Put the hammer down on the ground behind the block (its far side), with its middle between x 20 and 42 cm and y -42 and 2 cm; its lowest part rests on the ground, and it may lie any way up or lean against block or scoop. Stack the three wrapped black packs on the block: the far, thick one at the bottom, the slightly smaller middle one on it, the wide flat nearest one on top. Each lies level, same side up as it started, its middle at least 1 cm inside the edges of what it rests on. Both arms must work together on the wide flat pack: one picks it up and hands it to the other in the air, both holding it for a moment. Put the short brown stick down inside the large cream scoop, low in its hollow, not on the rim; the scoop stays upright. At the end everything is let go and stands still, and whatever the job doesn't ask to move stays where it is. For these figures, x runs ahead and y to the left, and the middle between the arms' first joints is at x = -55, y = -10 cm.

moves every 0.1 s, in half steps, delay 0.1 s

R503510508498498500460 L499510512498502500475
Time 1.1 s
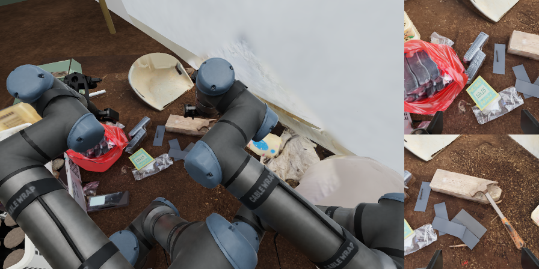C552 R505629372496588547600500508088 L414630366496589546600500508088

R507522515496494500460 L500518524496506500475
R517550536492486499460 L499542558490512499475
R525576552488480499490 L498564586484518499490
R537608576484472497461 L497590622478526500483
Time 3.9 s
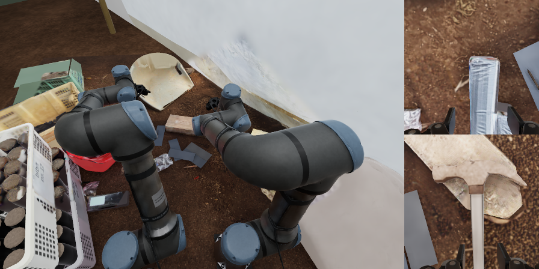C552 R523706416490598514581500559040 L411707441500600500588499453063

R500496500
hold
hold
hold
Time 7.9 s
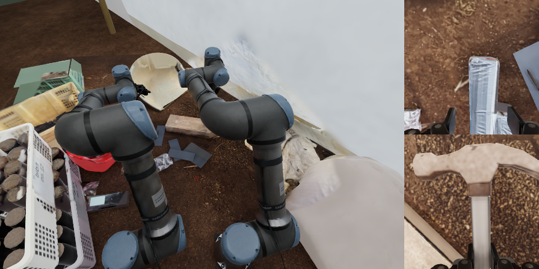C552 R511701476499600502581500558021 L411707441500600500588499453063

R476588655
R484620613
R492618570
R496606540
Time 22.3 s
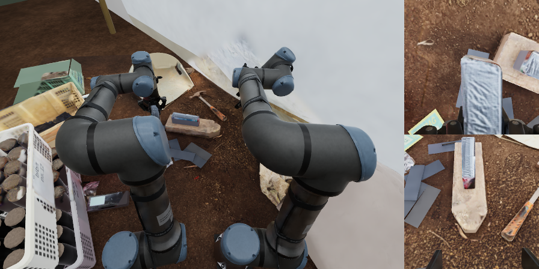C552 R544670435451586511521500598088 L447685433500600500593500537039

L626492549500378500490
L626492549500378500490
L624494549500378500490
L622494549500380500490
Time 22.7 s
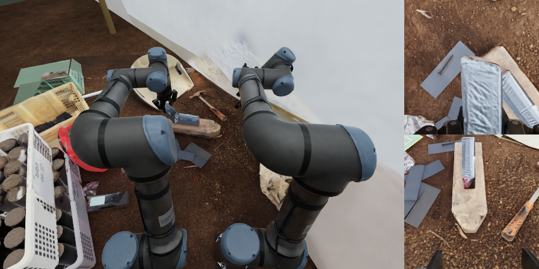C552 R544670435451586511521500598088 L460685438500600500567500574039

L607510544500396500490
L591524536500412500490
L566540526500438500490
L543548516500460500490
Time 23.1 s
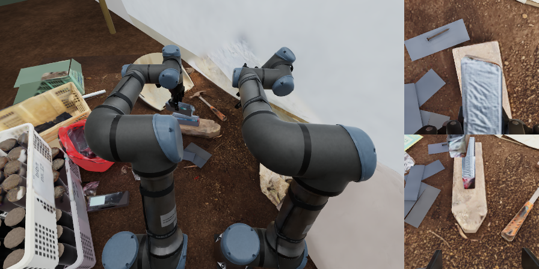C552 R544670435451586511521500598088 L472686443500600499531501595039

L525538510502476500490
L513526507502488500490
L506516503500494500490
L502508502
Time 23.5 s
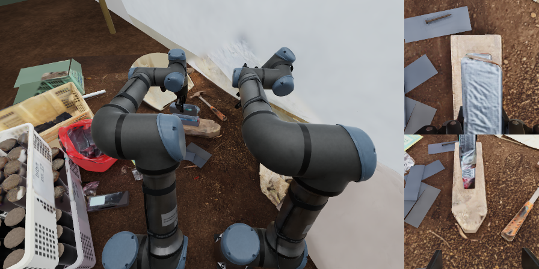C552 R544670435451586511521500598088 L475691444500600500521500598039

hold
hold
hold
hold
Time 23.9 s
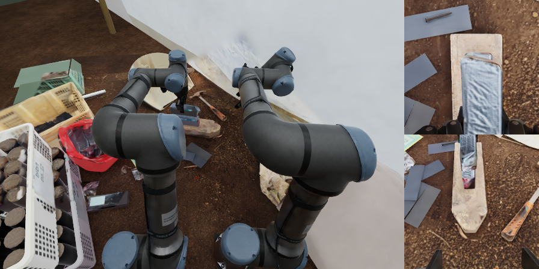C552 R544670435451586511521500598088 L475691444500600500521500598039

hold
L500510500
L500524498
L500536498
L500546498
L500540498
L500532498
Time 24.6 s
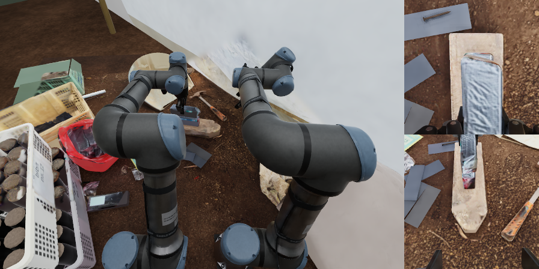C552 R544670435451586511521500598088 L475695444500600500521500598039

L500520500
L500512500
L500508500500500500521
L500506498500500500521
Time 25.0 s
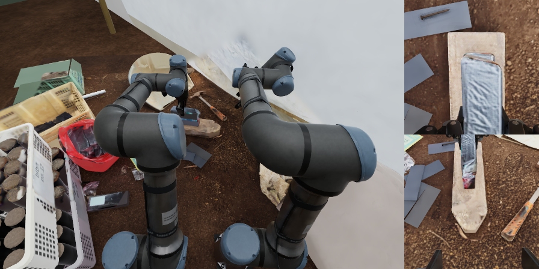C552 R544670435451586511521500598088 L475698444500600500521500598039

L500504498500500500521
L500504498500500500521
L500486500500500500521
L500470500500500500507
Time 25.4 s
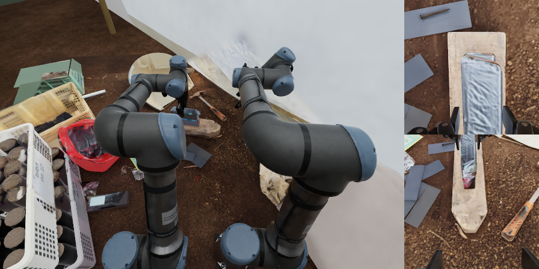C552 R544670435451586511521500598088 L475698444500600500521500598060

L498432498
L496396496
L478388472502498502528
L462392448502496504528
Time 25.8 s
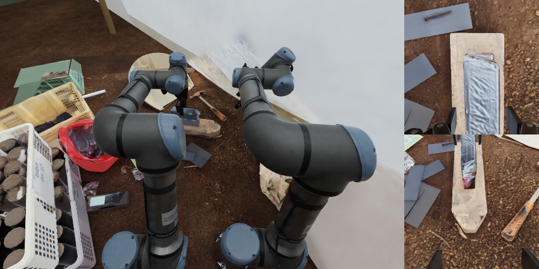C552 R544670435451586511521500598088 L475689443500600499521501598060

L432420408503492506528
L407448373503488508528
L387472343503484510520
L373488326503482512505
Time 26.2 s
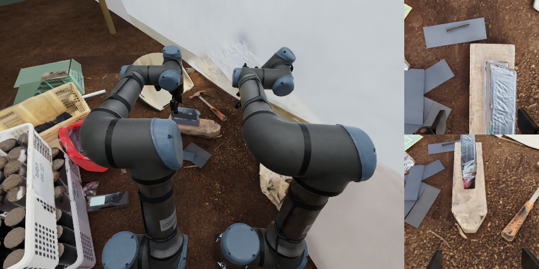C552 R544670435451586511521500598088 L465681430496600500516500599088

L366496315503482512500
L362500309503482514500
L362502307501482514500
L363502305501482514500
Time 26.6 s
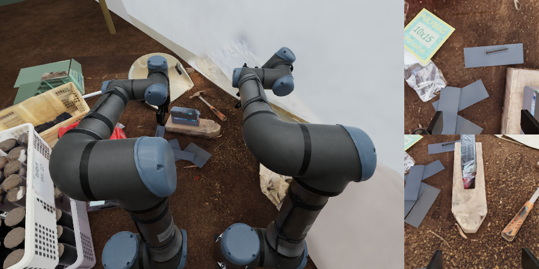C552 R544670435451586511521500598088 L451681410492600501510500600088

L363504305501482514500
L363504305501482514500
L363504305501482514500
L363504305501482514500
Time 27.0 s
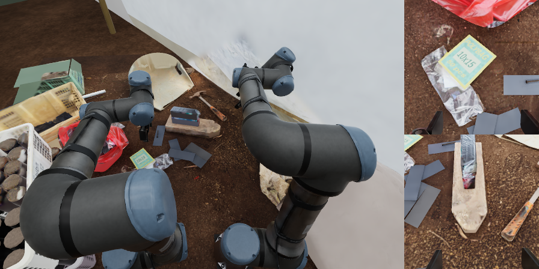C552 R544670435451586511521500598088 L434682387486599500502500600088

L363504305501482514500
L363504305501480514500
L363506305499480514500
L365508305499480514500
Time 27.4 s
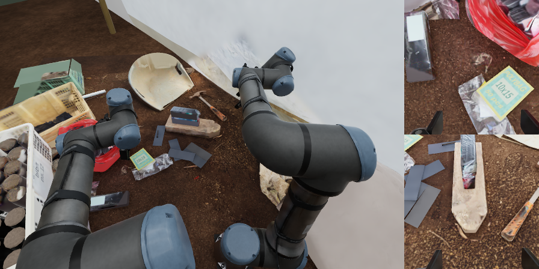C552 R544670435451586511521500598088 L417682363480598499494500600088

L370528314499482514500
L377548322499484512500
L399586352499486510500
L418620380499490508500
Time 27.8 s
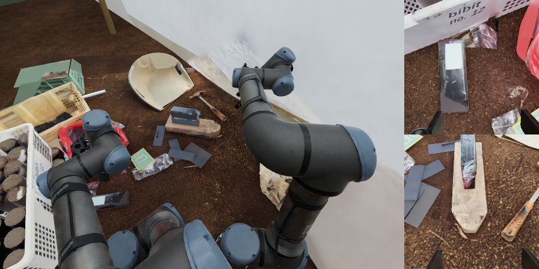C552 R544670435451586511521500598088 L400688339475597497486500599088

L447642419499492506500
L466654449500496504500
L483634470
L491612485
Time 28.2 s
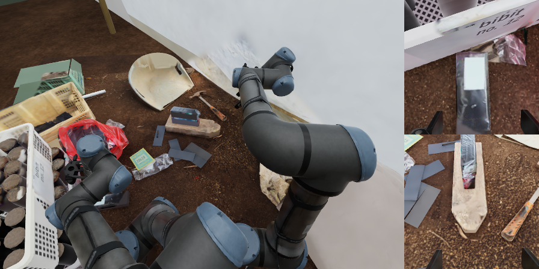C552 R544670435451586511521500598088 L394703332473596496484500599088

L497574492
L500544496
L500522498
L500510498
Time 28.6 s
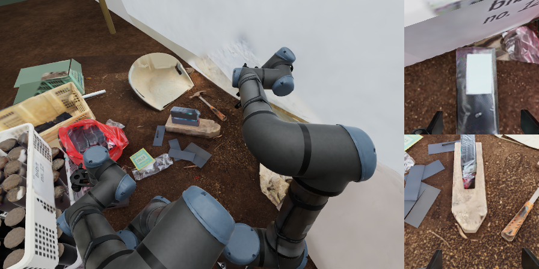C552 R544670435451586511521500598088 L394712331473596496484500599088

hold
hold
hold
hold
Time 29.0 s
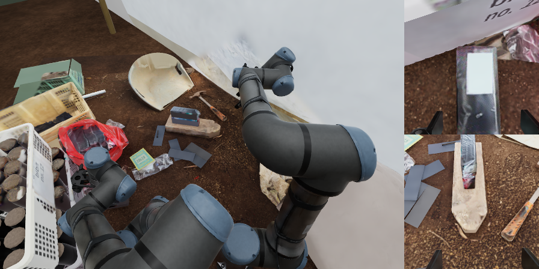C552 R544670435451586511521500598088 L394713331473596496484500599088

hold
R500502500 L496510500
L494520499
L486546499
L480568496
L478574496
L480574496
